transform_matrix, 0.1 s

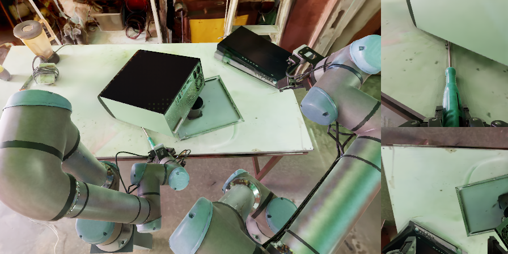R 373 -357 411, 47 3 -88, -3 100 2, 87. L 328 144 21, 65 36 -67, 48 -88 -1, 25. Camera -107 9 995, 50 -2 -86, -3 -100 1
right matrix: -0.884 -0.027 0.466 0.373 -0.013 0.999 0.034 -0.357 -0.467 0.024 -0.884 0.411; gripper: 0.087
left matrix: 0.593 0.480 0.646 0.328 0.319 -0.878 0.358 0.144 0.739 -0.006 -0.674 0.021; gripper: 0.025

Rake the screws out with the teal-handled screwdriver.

left matrix: 0.552 0.581 0.598 0.317 0.395 -0.814 0.426 0.162 0.735 0.001 -0.678 0.022; gripper: 0.000
